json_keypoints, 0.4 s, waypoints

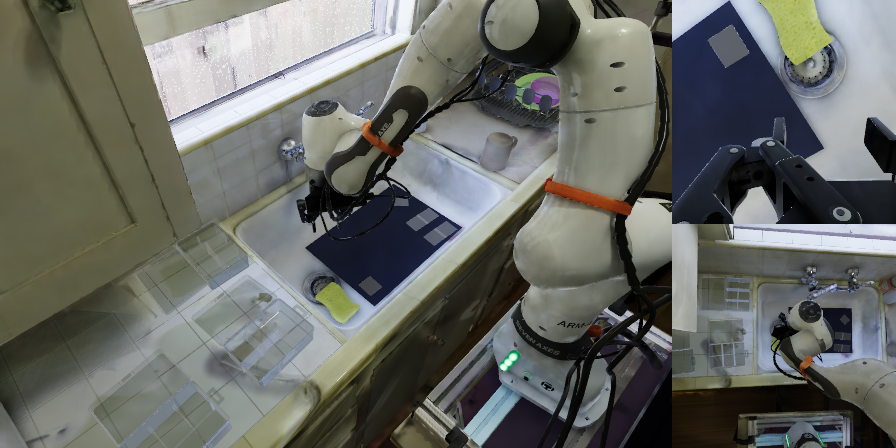R 531 78 62, -1 0 -100, 50 87 -1, 61. Camera -49 565 868, 51 -46 -73, -67 -74 0
{"arm": {"points": [533.0, 78.7, 181.6, 510.9, 42.9, 62.0, 551.6, 113.3, 61.1]}}

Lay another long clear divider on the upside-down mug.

{"arm": {"points": [505.2, -75.5, 148.8, 474.4, -99.2, 28.3, 540.4, -52.3, 29.4]}}
